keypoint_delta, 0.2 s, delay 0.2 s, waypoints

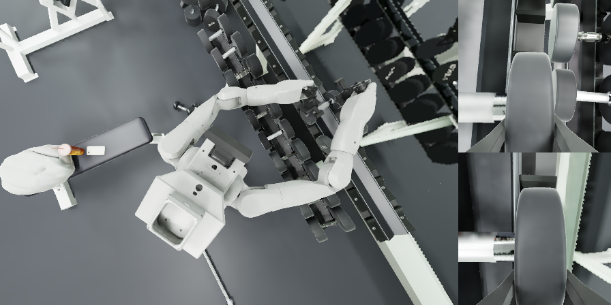R 699 845 420, 17 96 24, 82 -27 50, 34. L 540 896 346, 47 83 -30, -82 28 -51, 34. Base. Camera 1708, 4 99 10, 100 -4 0

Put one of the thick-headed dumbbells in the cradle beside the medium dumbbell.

R501504499480506487521494512 L501503500476508487517496512 B500500500
